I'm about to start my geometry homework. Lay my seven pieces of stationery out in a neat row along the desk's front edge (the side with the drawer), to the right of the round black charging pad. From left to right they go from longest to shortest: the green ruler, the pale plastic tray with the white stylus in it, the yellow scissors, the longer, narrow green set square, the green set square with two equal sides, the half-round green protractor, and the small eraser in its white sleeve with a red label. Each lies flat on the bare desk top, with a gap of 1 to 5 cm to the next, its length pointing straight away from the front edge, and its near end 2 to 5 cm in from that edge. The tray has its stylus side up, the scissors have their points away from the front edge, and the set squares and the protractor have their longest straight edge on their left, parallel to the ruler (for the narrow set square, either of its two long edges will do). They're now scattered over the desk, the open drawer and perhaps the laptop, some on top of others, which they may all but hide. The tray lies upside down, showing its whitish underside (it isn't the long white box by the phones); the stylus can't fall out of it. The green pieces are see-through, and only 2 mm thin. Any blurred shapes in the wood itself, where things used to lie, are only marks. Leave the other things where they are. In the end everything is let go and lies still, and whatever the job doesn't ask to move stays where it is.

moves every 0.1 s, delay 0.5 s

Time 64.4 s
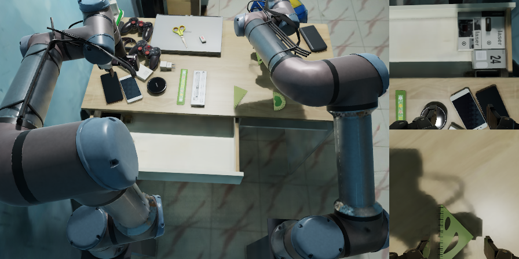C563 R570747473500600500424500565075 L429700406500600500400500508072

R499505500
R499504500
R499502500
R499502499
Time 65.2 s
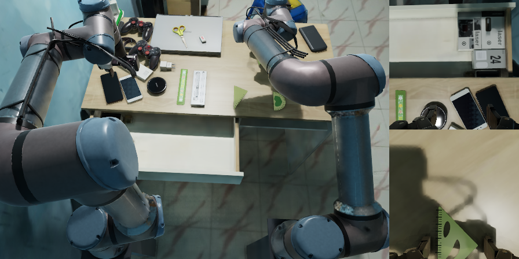C563 R570752473500600500424500565075 L429700406500600500400500508072

R500502499
R499500498
R499497498
R499495498
R499495498
R499495498
R499495499
R499496499
R499496500
R500498500
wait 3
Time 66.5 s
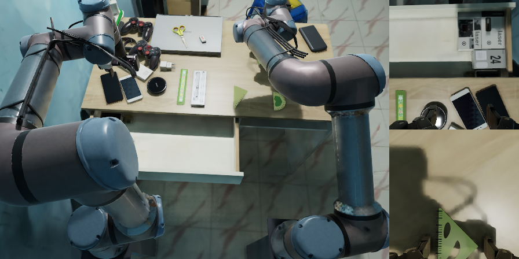C563 R570751473500600500424500565075 L429700406500600500400500508072

R500501500500500500490
R500501500500500500490
R500501500500500500484
R500501500500500500484
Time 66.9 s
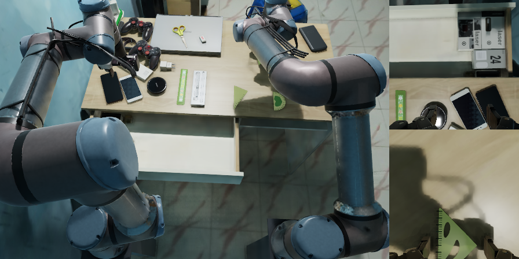C563 R570751473500600500424500565075 L429700406500600500400500508072

R500501500500500500484
R500501500500500500489
R500501500500500500486
R500501500500500500489
R500501500500500500483
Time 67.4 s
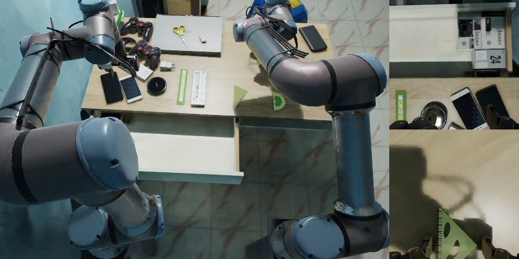C563 R570751473500600500424500565065 L429700406500600500400500508072

R501501499499500500486
R501490499499500500460
R500481499499500500460
R500470500500500500460
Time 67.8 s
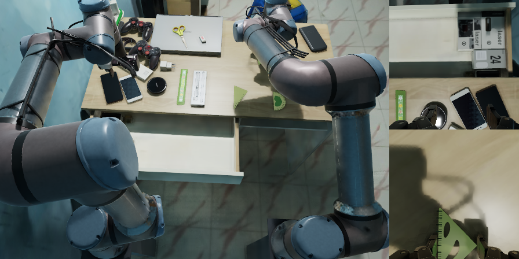C563 R570751473500600500424500565055 L429700406500600500400500508072

R500461500
R500466501
R500476500
R500485500
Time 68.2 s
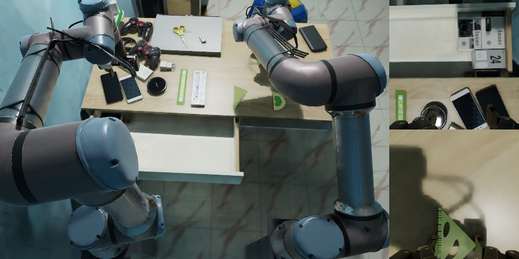C563 R570750473500600500424500565053 L429700406500600500400500508072

R500491500
R500494501
R500496501
R500497501
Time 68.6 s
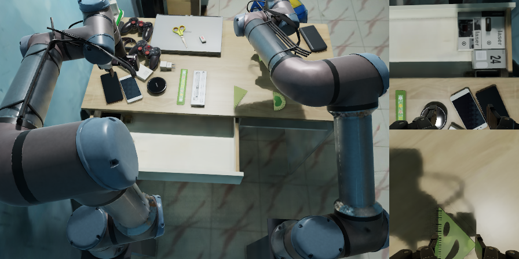C563 R570743473500600500424500565053 L429700406500600500400500508072

R500498500
hold
hold
hold
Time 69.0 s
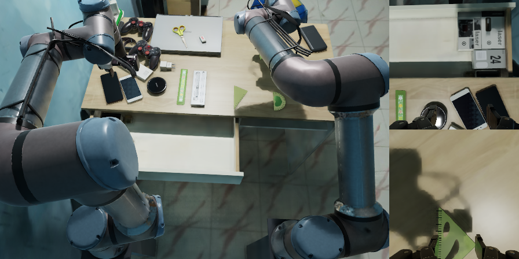C563 R570741473500600500424500565053 L429700406500600500400500508072

hold
hold
hold
hold
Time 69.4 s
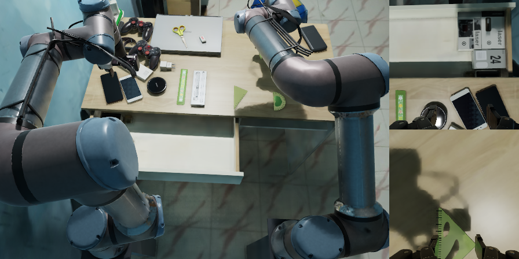C563 R570740473500600500424500565053 L429700406500600500400500508072

hold
R499492492500515500490
R498483483500530500490
R497482470500544500490
R495483459500553500490
R494488451500559500490
R494493446500561500490
R494496443500563500490
R494498442500563500490
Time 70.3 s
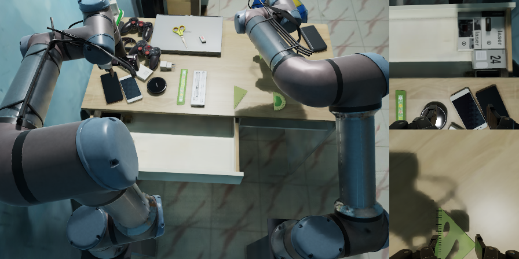C563 R570738470500600500434500575053 L429700406500600500400500508072

R493499442500563500490
R493499442500563500490
R493499442500563500490
R493500442500564500490
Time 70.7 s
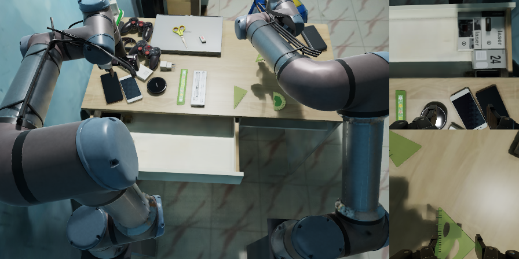C563 R568736458500600500478500598053 L429700406500600500400500508072

R494500442500564500490
R494500442500564500490
R494502442500564500490
R494504442500563500490
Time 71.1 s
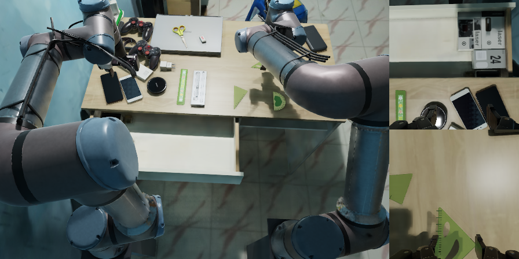C563 R567735444500600500530500595053 L429700406500600500400500508072

R494512445500563500490
R494519448500563500490
R495529458500555500490
R496536468500546500490
